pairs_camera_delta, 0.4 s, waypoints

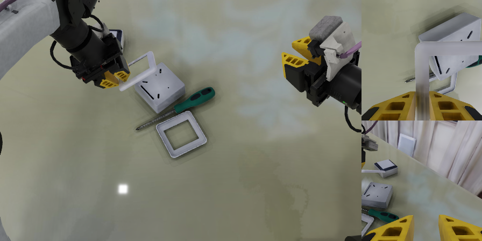R 188 -113 596, -63 -56 55, 71 -69 11, 23. L -127 -86 733, 40 43 81, 86 -48 -17, 12. Camera 730, 0 -43 -90

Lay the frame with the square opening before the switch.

R: position x=+10 y=+4 z=+9 rotation rx=-3.5 ry=+1.8 rz=+2.3 grip=+1 | L: position x=-58 y=-5 z=+28 rotation rx=+16.3 ry=-10.1 rz=+15.7 grip=-12
